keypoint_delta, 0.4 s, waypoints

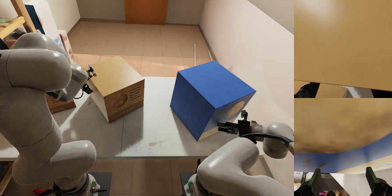R 461 797 542, -85 35 40, 46 86 24, 91. L -355 739 793, 17 86 48, 57 31 -76, 90. Camera 919, 3 72 69, 100 -5 0

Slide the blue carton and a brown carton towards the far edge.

R500518497501499504501499503 L495520504505495507512498501
